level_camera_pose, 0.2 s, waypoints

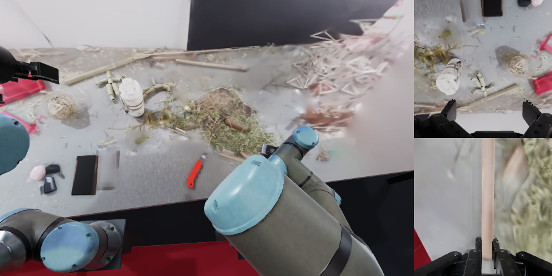R 372 836 277, 0 100 0, 30 0 95, 15. L -375 433 356, -3 87 49, -100 -1 -6, 88. Camera 858, 10 89 44, 99 -11 0
R593709319500600500530500595015 L406608339497587549400499494088

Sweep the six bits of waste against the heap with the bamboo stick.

R592706318500600500530500595000
